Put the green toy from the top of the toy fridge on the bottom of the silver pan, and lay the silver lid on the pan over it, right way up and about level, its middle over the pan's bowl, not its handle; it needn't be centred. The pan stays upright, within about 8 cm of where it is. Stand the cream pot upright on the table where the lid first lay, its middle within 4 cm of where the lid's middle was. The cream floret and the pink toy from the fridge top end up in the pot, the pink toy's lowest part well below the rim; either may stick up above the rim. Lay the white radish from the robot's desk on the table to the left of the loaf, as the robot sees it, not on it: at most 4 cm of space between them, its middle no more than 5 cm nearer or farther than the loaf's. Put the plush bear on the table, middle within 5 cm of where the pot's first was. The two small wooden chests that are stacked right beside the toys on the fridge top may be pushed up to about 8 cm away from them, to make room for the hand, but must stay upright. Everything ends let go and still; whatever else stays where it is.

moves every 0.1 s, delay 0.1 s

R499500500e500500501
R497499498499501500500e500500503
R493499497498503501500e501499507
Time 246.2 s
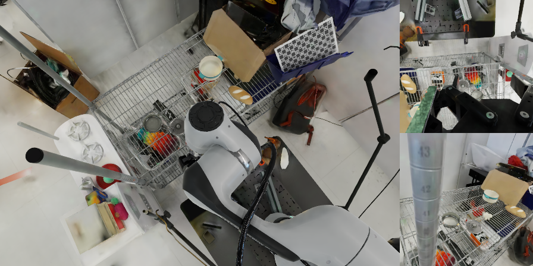C577 R502708277498600490416493446088e592639203

R487498494497505501500e501499513
R481498492495507501500e500498519
R475497491494509501500e497498524
R470497490493511501500e493498528
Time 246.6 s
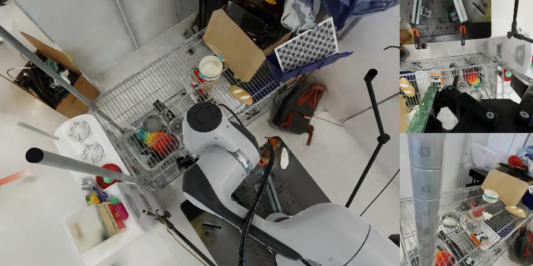C577 R500708275497599488414491449088e593639205

R466498489492513500500e489499531
R462500487491515498500e484499532
R459502485491516497500e479500532
R457504482491517495500e474501531
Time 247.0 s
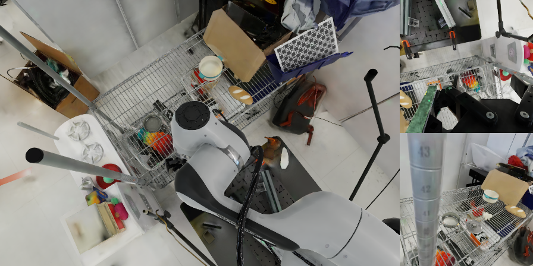C577 R492709271495598482409488461088e592638212

R456505480492518493500e469502528
R455506477493519491500e465503524
R454506475495520490500e461504518
R455506473497520489500e458505511
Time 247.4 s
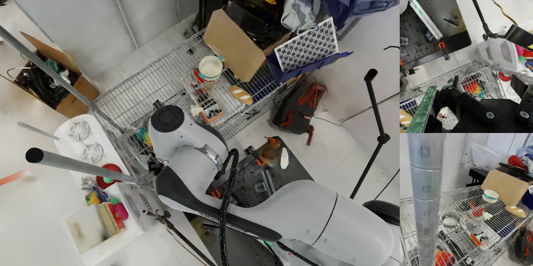C577 R480712264497597476403491478088e585639220

R456505470499520488500e456505504
R457503468501520488500e456506498
R459500466503521488500e457507492
R461497464505521489500e459507487
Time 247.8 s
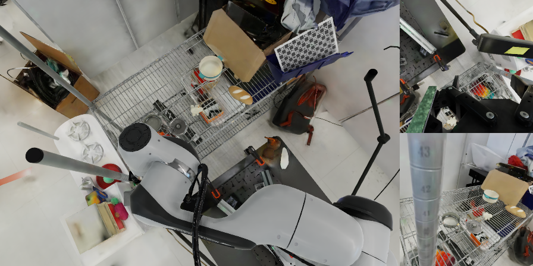C577 R467715255501597476400501498088e575640221

R463493462506520490500e462507481
R465489459508519492500e466507475
R468484459509519493500e469507469
R469479456511519495500e473507463
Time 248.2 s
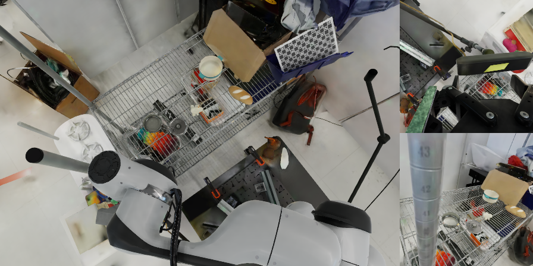C577 R457715244505598481401508515088e567641218

R469473451512520497500e477507458
R471468448513518499500e482507456
R477467452512516500500e486506458
R483469461510514501500e491506463
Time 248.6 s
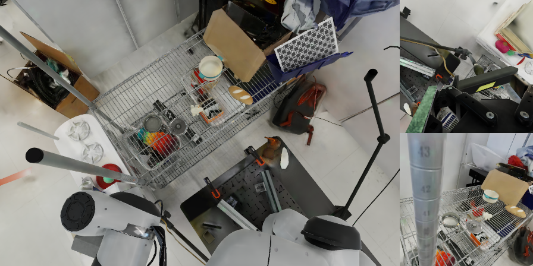C577 R448709230503599490406507532088e563642210

R489472470508512501500e494505469
R494475476506510501500e497504475
R497479482504508501500e498503480
R500484487503506500500e499503485
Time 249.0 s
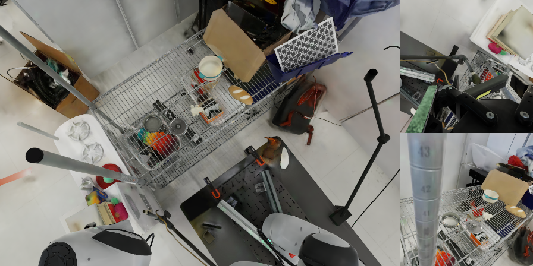C577 R443702219500600498409501542088e561643202

R502490493501504500500e499502490
R503493497500503499500
R503495499500503499500
R503496499
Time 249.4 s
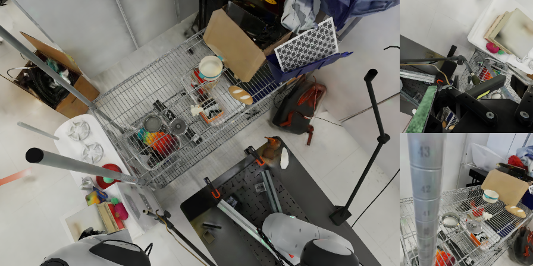C577 R442700217499600501410499544088e562644199

R503496497
R503496496
R503496497
R502496498
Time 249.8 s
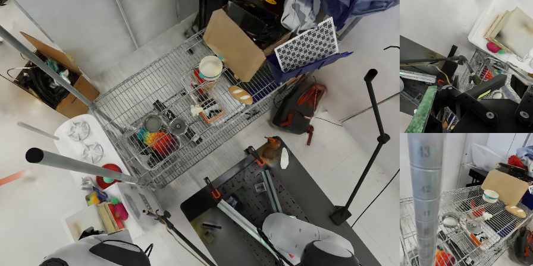C577 R443700217499600500411499546088e561644199

R501498500
hold
hold
hold
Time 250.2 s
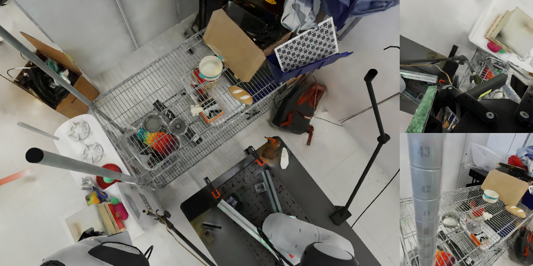C577 R443699217500600501411500546088e561644198

hold
R495515499500503503488
R490529498500507506488
R485542497501509509490
R487539497500507508500
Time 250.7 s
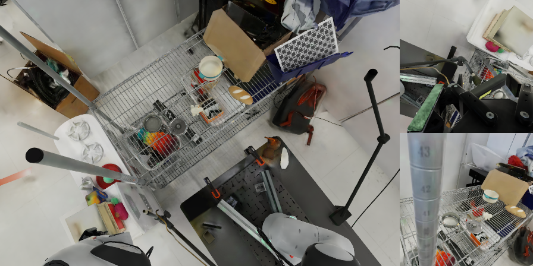C577 R442702217497600501414497550076e562644197

R488542497500507509488
R486544498500508510488
R485550498500510511491
R489542497500507508500
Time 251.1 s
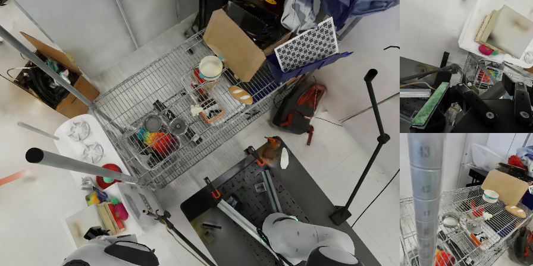C577 R437713217488599504419488558064e564643196

R490544498500508509492
R488544500501509510492
R486549501501510511494
R490541501501508509500
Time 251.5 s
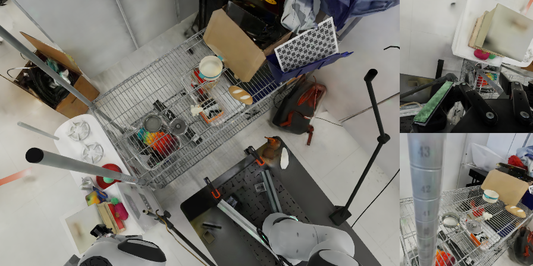C577 R434724217480598505427482565056e565644194

R491544502502508509495
R489545504502509510495
R488551505502510511495
R492542505502508508500
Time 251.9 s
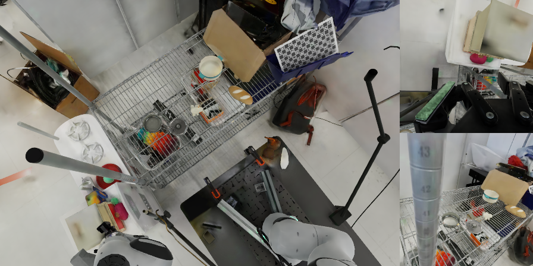C577 R431735217472596508435475572051e563645190

R492543507503508508494
R490544507503509509494
R488548507503510511495
R491540506503507509500
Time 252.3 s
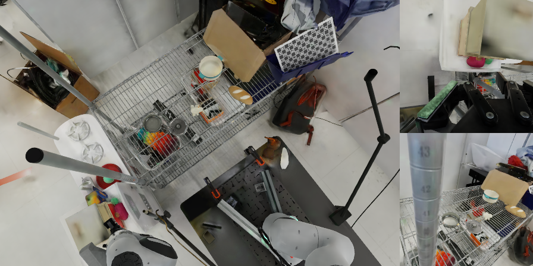C577 R428747219465593512445469578045e559648185

R490541508503505506500
R487541509502503505500
R484543511501502504500
R485533509502500503500
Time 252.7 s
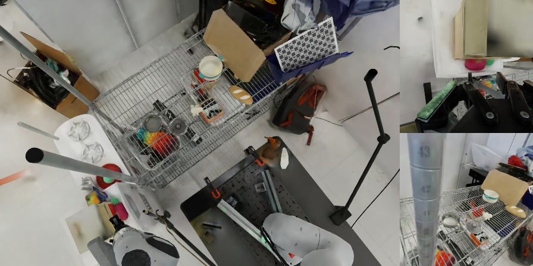C577 R426760222461591516453465581046e552653181

R482532509502498503500
R478532508502497503500
R476537509501497502500
R479530508502497502500
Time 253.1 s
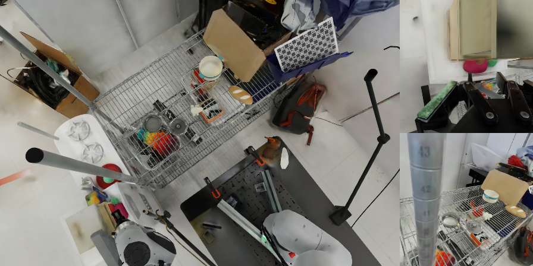C577 R423771226461590517455465582046e544658181

R474527505502497502500
R468524499502496502500
R463516490502496503500
R460509484502496503500
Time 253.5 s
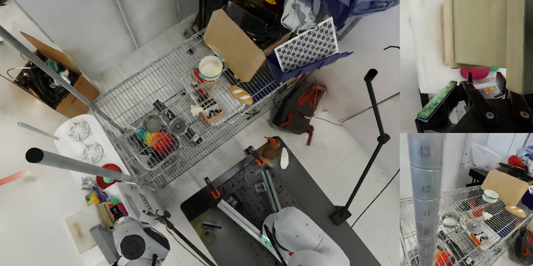C577 R418780229461590518456465582046e536665182

R462503481501496502500
R465500478500497502500
R468498478499498502500
R475498483
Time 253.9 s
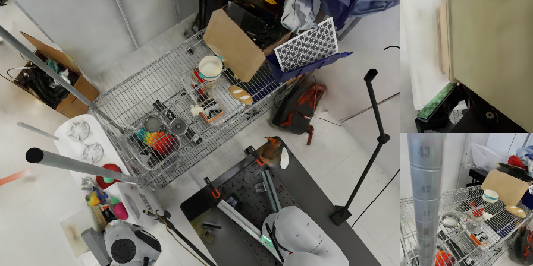C577 R410782226460590518454463581046e531671180

R478498486
R481498488
R482498488
R482497488
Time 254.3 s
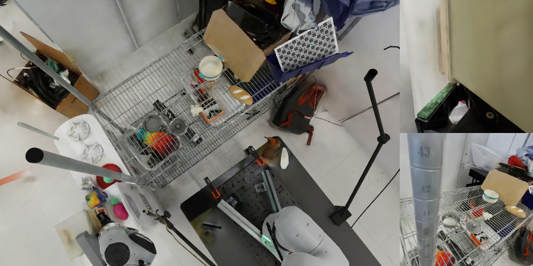C577 R406782223460590518454463581046e529674179

R482497487
R482497487
R483496488
R486496491
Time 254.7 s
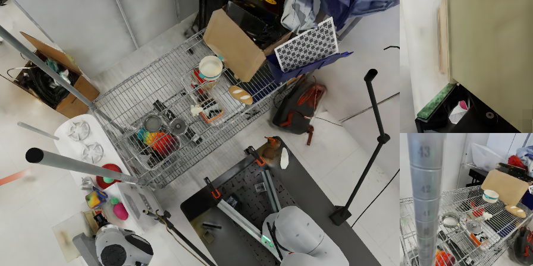C577 R403783221460590518455464581046e528675178

R489496493
R491496494
R492496494
R492496494
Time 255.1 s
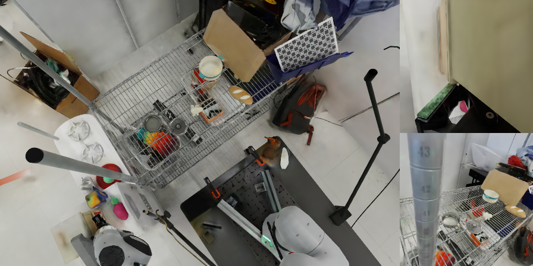C577 R402783221460590518455464581046e528676178

R493496494
R495497495
R497498497
R499498498
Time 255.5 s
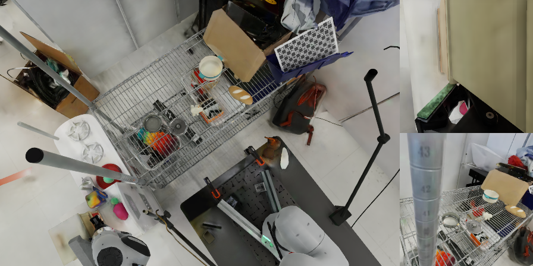C577 R400782220459589517454463581046e527677178

R500499499
hold
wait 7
R514485504
R526470507
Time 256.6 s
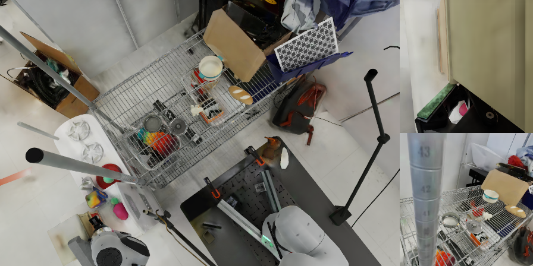C577 R399782219458589517454463581046e528676179

R536449509501493493500
R544434510501486485500
R545428507500479476500
R542427506499474471500
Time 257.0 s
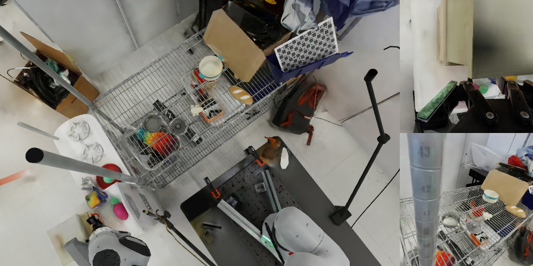C577 R404768221463591517446463576046e533668181

R531444505501465474500
R519461504503457479500
R511481504505451483500
R507494503505447485500
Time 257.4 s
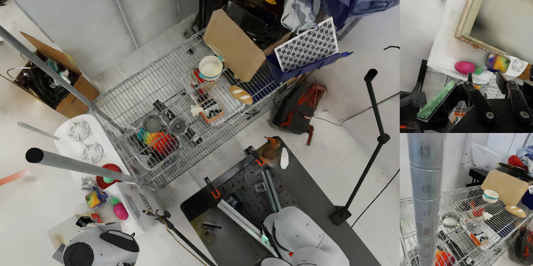C577 R412749223480597509417478551046e539659189

R505500502505445486500
R504499502505444487500
R503498503505444487500
R503498503505444487500
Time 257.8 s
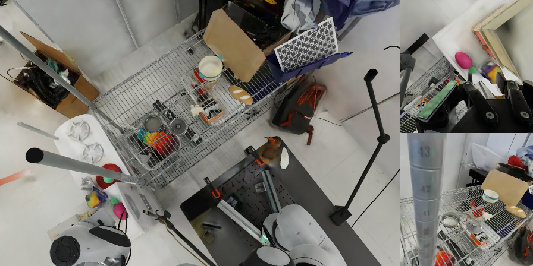C577 R412746223487599506401487498046e536659195

R502500503505444487500
R501503504505443486500
R498508506503443486500
R495514508501443486500
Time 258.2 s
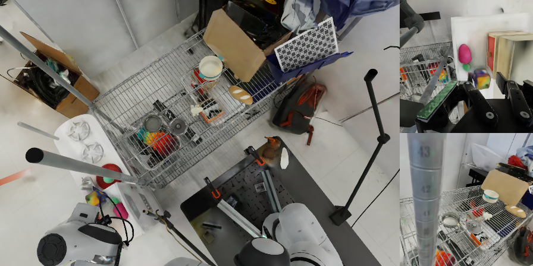C577 R412743224493600504417497444046e534660199

R492522511500444486495
R491528513500444486495
R490532513499443485495
R489533511499443485500
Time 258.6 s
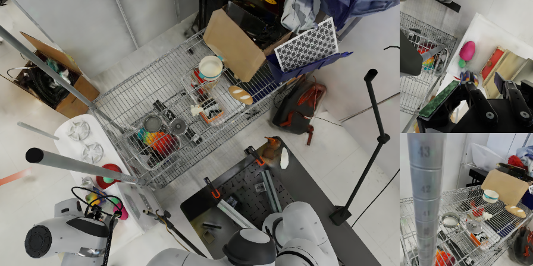C577 R411745226502600502460502409041e527666203

R489534510499443485500
R490534510499443486500
R491551516500462487500
R492568523501481489500
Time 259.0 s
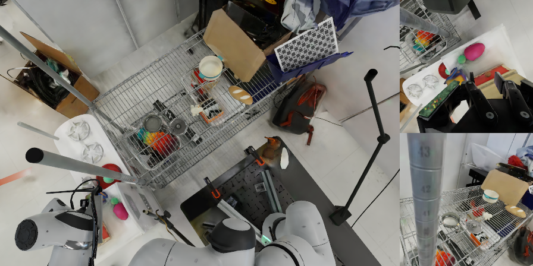C577 R408751230511599503513502401040e519677208

R495583528503497491500
R498591530503506492500
R498579521503516495500
R497565512504526498500
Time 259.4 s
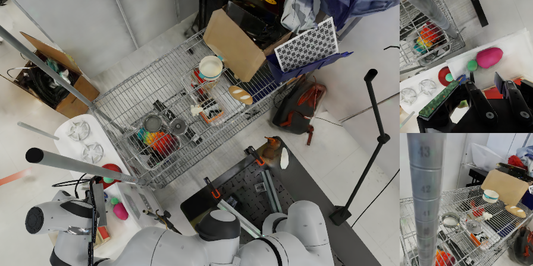C577 R408771239519598506516503401040e512690212

R497550505504529500500
R497541502504529500500
R498529500503520500500
R499522498502512499500
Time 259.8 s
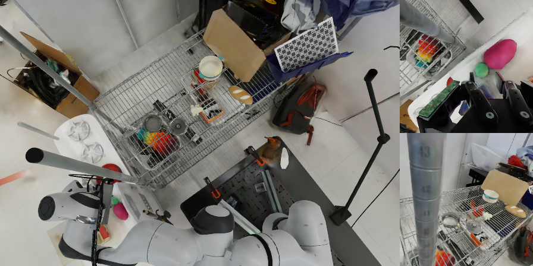C577 R407784243520598503488505401040e509697215

R499516497501505499500
R500514496
R500513497
R501514497
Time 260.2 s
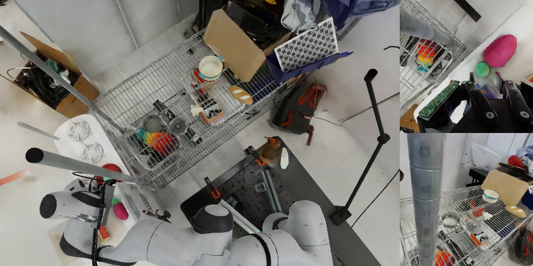C577 R407785243519598502481506402040e509699215

R501513498
R502509497
R501504498
R501499498
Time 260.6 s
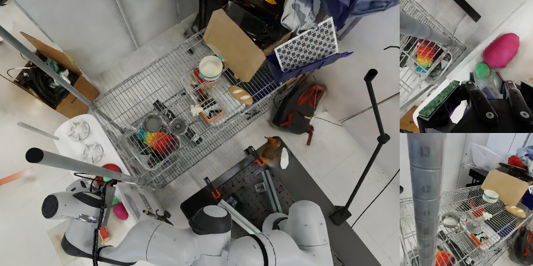C577 R407789243520598503481506402040e508701215

R502497500
R503496501
R503498501
R502498500
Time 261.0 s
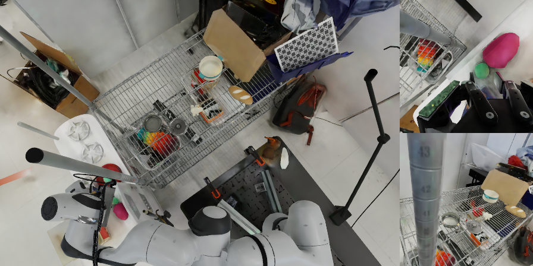C577 R407789243520598504482507402040e508702214

R502499499
hold
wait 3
R501505500500505500500
R502510500501509501500
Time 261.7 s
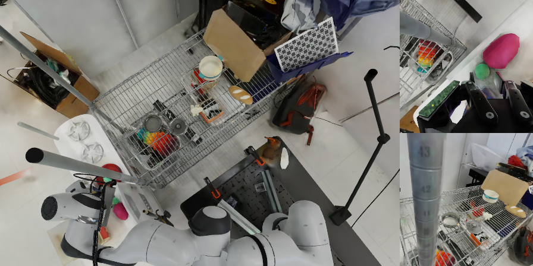C577 R407789243521598503481507402040e508702215

R502513500502511501500
R501513501502508501500
R499513501502505502500
R498513500502504502500
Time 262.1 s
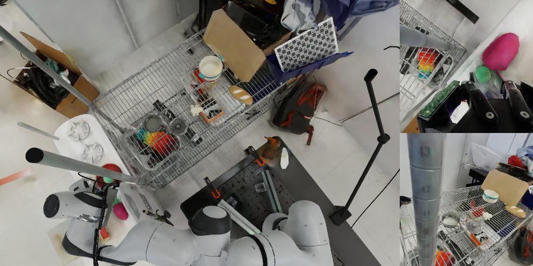C577 R408791243521598502472508404040e508702215

R498513500502503502500
R498513500502502502500
R498514500
R498513500
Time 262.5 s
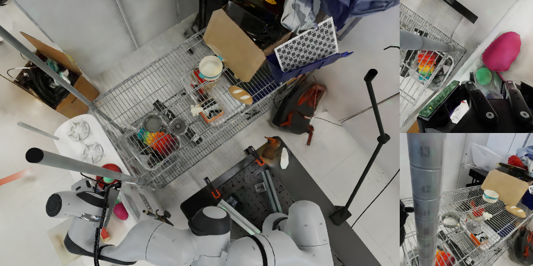C577 R409793243521598501470508405040e508702214

R498511500
R497508500
R497506500501500502460
R497506500501500502460
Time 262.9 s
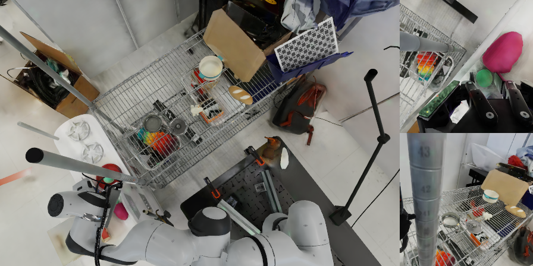C577 R409795243521598501469508405039e508702214

R497505501501500502463
R498504501501500502474
R499504501501500501476
R500504500501500501476
